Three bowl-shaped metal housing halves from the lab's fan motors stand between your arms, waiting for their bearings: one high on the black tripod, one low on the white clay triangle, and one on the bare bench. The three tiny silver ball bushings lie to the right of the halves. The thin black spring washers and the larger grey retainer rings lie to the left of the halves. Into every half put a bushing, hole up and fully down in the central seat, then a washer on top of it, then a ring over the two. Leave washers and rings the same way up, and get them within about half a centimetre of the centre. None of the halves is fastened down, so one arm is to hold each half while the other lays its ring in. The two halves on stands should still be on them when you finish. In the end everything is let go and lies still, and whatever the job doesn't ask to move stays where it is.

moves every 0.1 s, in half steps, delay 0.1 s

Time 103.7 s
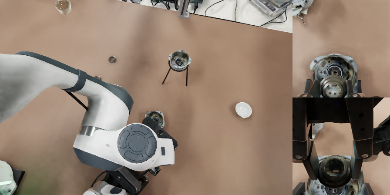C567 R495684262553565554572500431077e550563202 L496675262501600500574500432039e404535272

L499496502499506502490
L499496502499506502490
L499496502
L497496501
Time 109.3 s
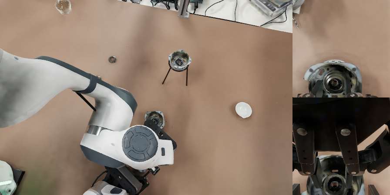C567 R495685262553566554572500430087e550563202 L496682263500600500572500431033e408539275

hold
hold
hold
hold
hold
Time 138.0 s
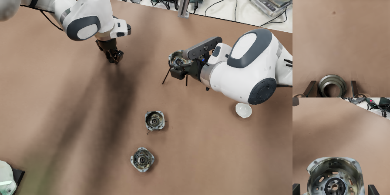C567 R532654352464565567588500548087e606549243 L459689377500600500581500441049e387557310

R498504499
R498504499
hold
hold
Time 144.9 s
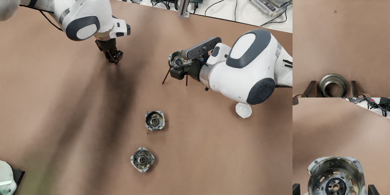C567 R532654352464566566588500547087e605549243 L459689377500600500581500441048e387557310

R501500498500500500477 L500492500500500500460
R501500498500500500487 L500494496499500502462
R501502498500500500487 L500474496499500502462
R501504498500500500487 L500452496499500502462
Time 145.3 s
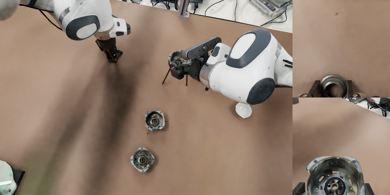C567 R532654352464566566588500547077e605549243 L459689378500600500581500441039e387556310

L521416488500496500490
L542380478500492500490
L574356460499484502490
L601344446498478504490
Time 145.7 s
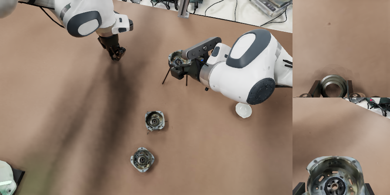C567 R532654352464566566588500547077e605549243 L466680378503600500582497443039e388554308

L625350435500472504490
L639362430501468503490
L645374431500466500490
L643382435500464500490
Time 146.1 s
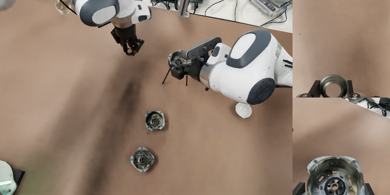C567 R532654352464566566588500547077e605549243 L489662369504600502589497454039e396551301

L641386440498464499490
L643390446498464499490
L639408453498468499490
L637428458498470499490
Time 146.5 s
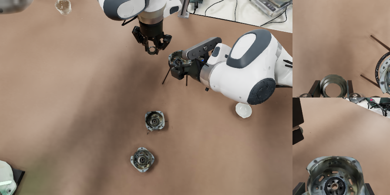C567 R532654352464566566588500548077e606549243 L514644357506600504595496469039e408555295

L622466467496476500490
L606496477496480500490
L576512489497484501490
L553516501497486501490
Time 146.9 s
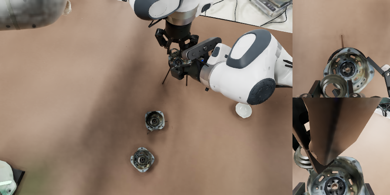C567 R532654352464566566588500548077e606549243 L529643351506600503597495475039e417563293

L524506509499488502490
L505490513501490503490
L493480514501492503490
L488474512503492504490
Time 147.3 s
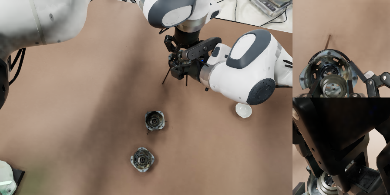C567 R532654352464566567588500547077e606549243 L533647351508600502597493477039e423571292

L487472509503494504490
L486476507502494505490
L486478507502494505490
L489484504
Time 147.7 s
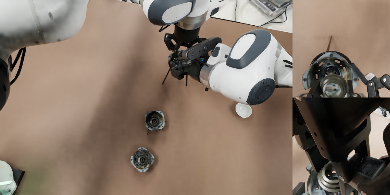C567 R532654352464566567588500547077e606549243 L532645352506600502598494479039e423571292

L495492502
hold
hold
hold
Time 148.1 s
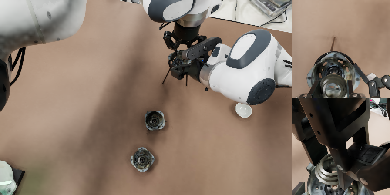C567 R532654352464566567588500547077e606549243 L532643352505600504598495480039e423571292

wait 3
L497506501
L497512501
L497520501
L497528501
L499528502
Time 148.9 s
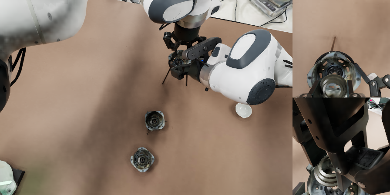C567 R532654352464566567588500547077e606549243 L531645352504600503598497480039e423571292

L500526504
L504520506
L506514507
L507512508
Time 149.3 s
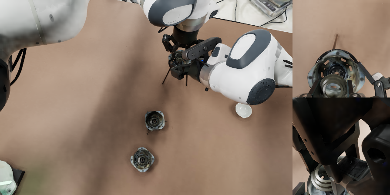C567 R532654352464566567588500547077e606549243 L531647351503600503598497480039e423571292

L507510508
L507510508
L507510508
L506510507
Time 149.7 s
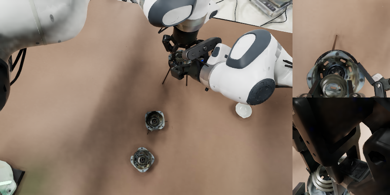C567 R532654352464566567588500547077e606549243 L531647352504600503598496480039e423571292

L502508505
L501504503
L502502501
L503504499
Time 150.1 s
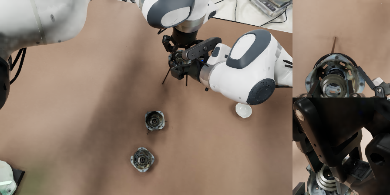C567 R532654352464566567588500547077e606549243 L531648353505600504598496480039e422572293

L503508499
L503514499
L503518499
L502516501
L501514503
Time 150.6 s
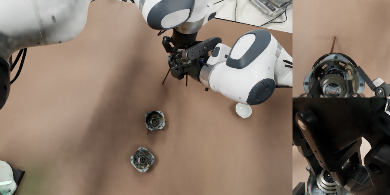C567 R532654352464566567588500547077e606549243 L532650352505600503598496480039e422572293

L501512503
L501508503
L499506502
L499504502
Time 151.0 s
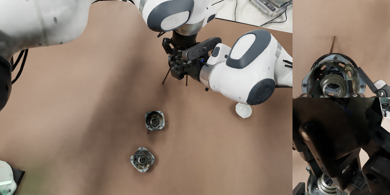C567 R532654352464566567588500547077e606549243 L532651352505600503598495480039e422572293

hold
L499502502500500500514
L499500502500500500506
L499500502500500500506
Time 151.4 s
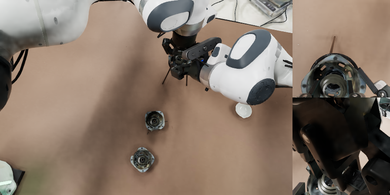C567 R532654352464566567588500547077e606549243 L532652352505600503598495480044e422572293

hold
hold
hold
hold
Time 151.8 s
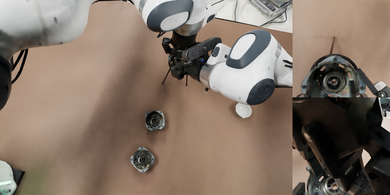C567 R532654352464565567588500547077e606549243 L532652352506600503598495480044e422572293

hold
R500502500500500500514 L500500500500500500489
R500502500500500500511 L500500500500500500489
R500502500500500500511 L500500500500500500490
hold
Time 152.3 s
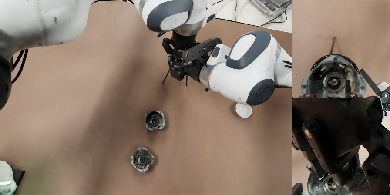C567 R532656350465566566588500547087e606549243 L532652352506600503598495480033e422572293

R498488510
R498482514
R496482514
R497484512
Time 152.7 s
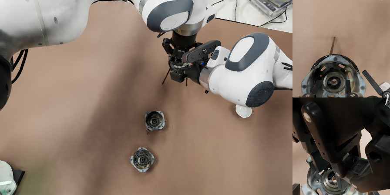C567 R533656351465566566588500547087e606550243 L532652352506600503598495480033e422572293

R497488507
R498494504
hold
hold
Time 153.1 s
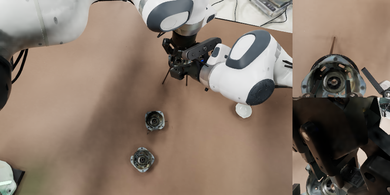C567 R532654352464565567588500547087e606550243 L532652352506600503598495480033e422572293

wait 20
R503490493
R507478486
R515458474 L498486499
R521438464 L496472498
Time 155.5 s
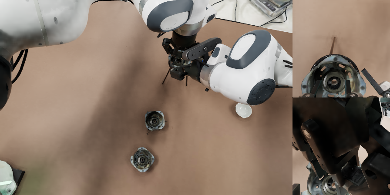C567 R532654351464566566588501548087e606548242 L532652352506600503598495480033e422572293

R533412445 L492448498
R542392429 L490422498
R546390426 L455394501
R546396426 L426376503
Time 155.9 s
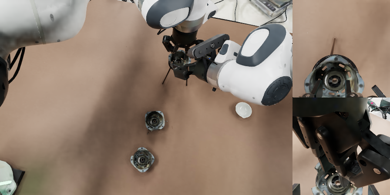C567 R535643345462566565587501549087e608541236 L531645354506600505598495480033e420568293

R540420439 L378376505
R535444450 L340384502495502502500
R527468466 L321412495494504504537
R521484479 L317438489495504502537
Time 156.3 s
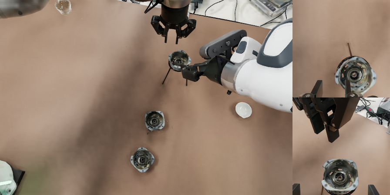C567 R538633338463565566587500549087e610534227 L515627359506600506598495482035e409554293

R517492488 L340474482495504502535
R514492493 L365498476496504500523
R513490495 L403512472495504497511
R511488496 L434516471495504497500
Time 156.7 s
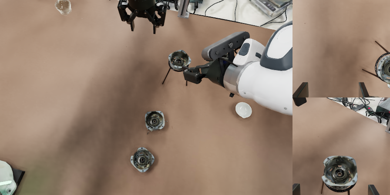C567 R539633337463566566587500549087e610532225 L493625361504600505598497481070e395539289

R508488497 L464508472495504496500
R505490498 L486500474495502496500
R501494498 L498492475496502494500
L503488479496502494500
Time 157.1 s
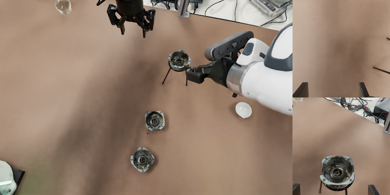C567 R541631337464566566588500548087e610531224 L489627360503600505598498481070e392536287

R496504503 L502486481496502494500
R496504505 L502486481496502494500
R496504505 L501488485496502494500
R496504505 L498490490
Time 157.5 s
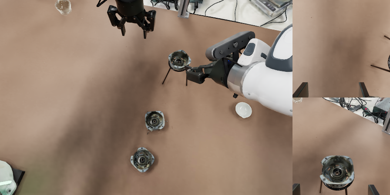C567 R541631337464566567588500547087e610531223 L490626359505600504598496481070e391535286

R494504504 L495496496
R496504503
R496504503
R498504504 L504504500
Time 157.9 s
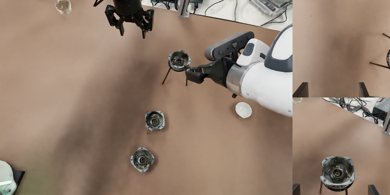C567 R540631337464565567588500547087e610531223 L489625358506600504598495480070e390534285

R499504502 L506502501
R499504502 L506500501
R498504504 L505500503
R498502504 L505500503
L503500504
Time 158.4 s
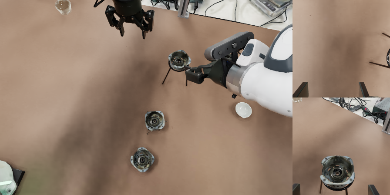C567 R540632337465566567588500547087e610531223 L489626358506600503598495480070e390534285

L503500504
R498498504 L505500504
R498498504 L505500504
L503500504
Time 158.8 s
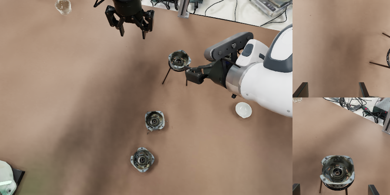C567 R540632337465565567588500547087e610531224 L489625358506600503598495480070e390534285

L503502504
L503502504
L504502502
L504502502
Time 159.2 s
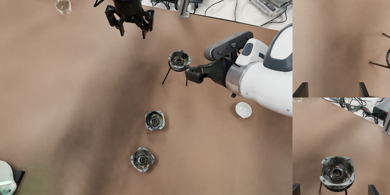C567 R540632337464565567588500547087e610531224 L489625358506600504598495480070e390534285

L504504502
L502504501
hold
hold
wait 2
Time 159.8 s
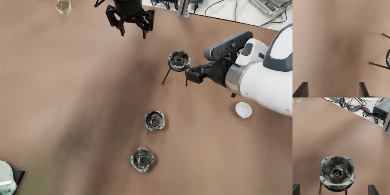C567 R540632337464565567588500547087e610532224 L490626358506600503598494480070e390535286

hold
hold
hold
hold
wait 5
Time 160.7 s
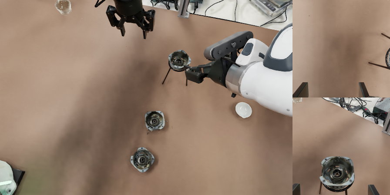C567 R540632337464565567588500547087e610532224 L490626358506600503598494480070e390535286

hold
hold
hold
hold
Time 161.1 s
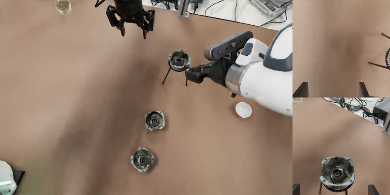C567 R540632337464565567588500547087e610532224 L490626358506600503598494480070e390535286

done
